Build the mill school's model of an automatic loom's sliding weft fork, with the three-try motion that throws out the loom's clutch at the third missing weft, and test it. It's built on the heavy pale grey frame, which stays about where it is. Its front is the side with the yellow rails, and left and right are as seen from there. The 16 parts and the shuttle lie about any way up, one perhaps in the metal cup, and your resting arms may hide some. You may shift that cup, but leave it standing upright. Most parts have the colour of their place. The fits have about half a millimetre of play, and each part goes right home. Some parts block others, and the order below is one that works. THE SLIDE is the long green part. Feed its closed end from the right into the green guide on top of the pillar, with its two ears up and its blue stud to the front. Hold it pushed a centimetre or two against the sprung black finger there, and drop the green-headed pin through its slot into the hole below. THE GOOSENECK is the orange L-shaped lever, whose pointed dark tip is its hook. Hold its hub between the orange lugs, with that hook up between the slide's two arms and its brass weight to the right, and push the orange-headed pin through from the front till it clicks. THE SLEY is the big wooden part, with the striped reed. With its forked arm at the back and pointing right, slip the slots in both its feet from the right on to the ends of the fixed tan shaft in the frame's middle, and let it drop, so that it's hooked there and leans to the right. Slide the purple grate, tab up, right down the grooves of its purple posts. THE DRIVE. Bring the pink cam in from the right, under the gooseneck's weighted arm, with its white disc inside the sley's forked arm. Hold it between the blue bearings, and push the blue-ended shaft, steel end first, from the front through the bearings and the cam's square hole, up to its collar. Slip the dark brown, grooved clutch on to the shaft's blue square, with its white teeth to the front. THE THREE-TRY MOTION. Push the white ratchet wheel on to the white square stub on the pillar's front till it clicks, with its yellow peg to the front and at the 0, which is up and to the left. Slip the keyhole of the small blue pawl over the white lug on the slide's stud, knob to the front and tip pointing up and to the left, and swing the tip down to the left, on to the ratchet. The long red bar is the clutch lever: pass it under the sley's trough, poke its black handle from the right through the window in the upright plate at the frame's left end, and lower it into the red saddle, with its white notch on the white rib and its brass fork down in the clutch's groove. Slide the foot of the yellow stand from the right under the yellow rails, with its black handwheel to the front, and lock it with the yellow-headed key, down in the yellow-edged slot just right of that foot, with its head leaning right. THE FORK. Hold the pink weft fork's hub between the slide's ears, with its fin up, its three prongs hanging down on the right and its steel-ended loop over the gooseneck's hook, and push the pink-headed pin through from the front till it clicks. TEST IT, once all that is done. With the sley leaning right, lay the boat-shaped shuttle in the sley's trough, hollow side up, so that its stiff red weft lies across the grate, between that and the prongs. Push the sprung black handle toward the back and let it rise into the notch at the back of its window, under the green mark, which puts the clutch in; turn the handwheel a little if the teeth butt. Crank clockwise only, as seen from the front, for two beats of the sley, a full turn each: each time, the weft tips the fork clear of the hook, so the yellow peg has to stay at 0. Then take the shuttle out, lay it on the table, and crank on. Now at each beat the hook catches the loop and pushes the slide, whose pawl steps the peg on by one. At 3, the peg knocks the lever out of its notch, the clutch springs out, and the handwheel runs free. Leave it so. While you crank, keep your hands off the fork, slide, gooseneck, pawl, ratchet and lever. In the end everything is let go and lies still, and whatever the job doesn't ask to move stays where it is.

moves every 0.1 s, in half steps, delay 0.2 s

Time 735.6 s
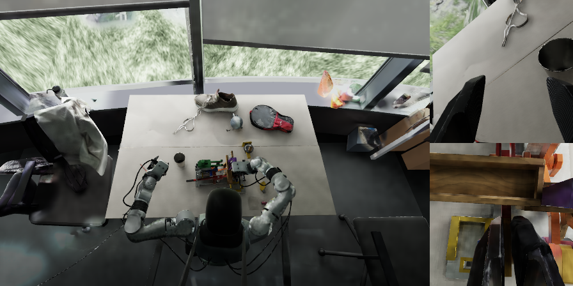C563 R529771342434575493488498599008e575713309 L443750354524542588577547457053e433716271

R504510496
R506512495
R504510496
R504510496
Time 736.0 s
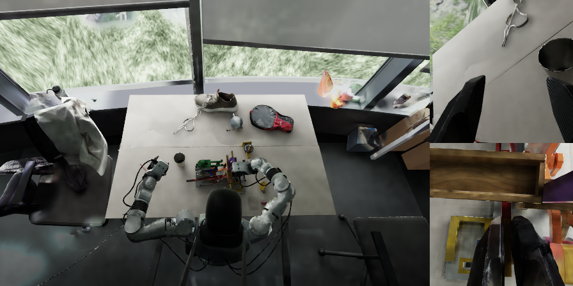C563 R529771342433574493488498599008e575714309 L443750354524542588577547457053e433716271

R504508496
R504508496
R504508496
R504508496
R504508496
R500500500500500500494
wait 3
R500502500500500500514
R500502500500500500510
R502500500500500500506
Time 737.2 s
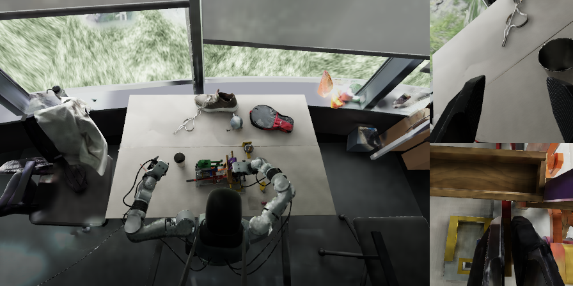C563 R529772342433574493488498599009e575714309 L443750354524542588577547457053e433716271

hold
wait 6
R508492501
R518484502
R528470503502496498500
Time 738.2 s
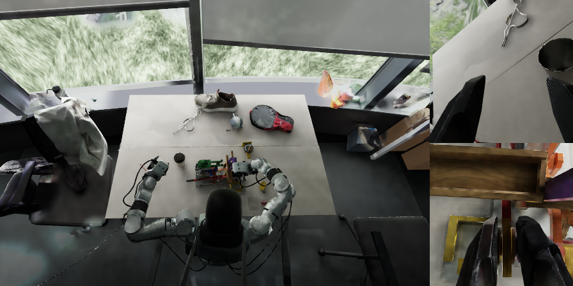C563 R529772342433574494488498599016e575714309 L443750354524542588577547457053e433716271

R531460507504494496500
R529460513511484491500
R526464516519476486500
R522468520524470482500
